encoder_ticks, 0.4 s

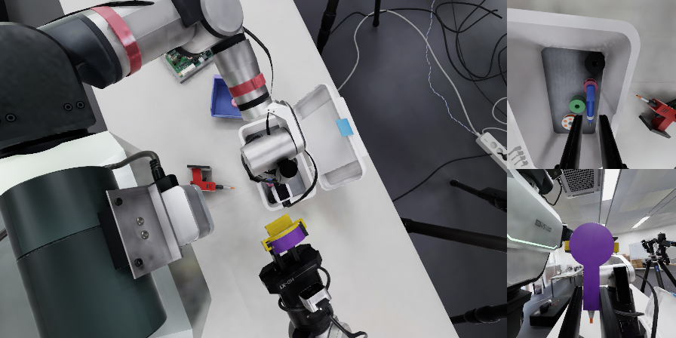R joints -18 -52 40 -91 9 -76 -36, 206 -88 346, -2 91 42, 98 10 -15, 20. L joints -77 38 -92 -96 59 61 94, 269 81 96, -2 -1 -100, -100 -1 2, 21. Camera 182 -23 918, 6 14 -99, 91 -40 0
1847,1452,2505,1008,2156,1179,1642,20,1170,2478,1002,957,2720,2742,3123,21

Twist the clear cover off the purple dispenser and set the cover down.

1847,1452,2506,1009,2155,1179,1641,0,1124,2523,1019,874,2757,2782,3099,20
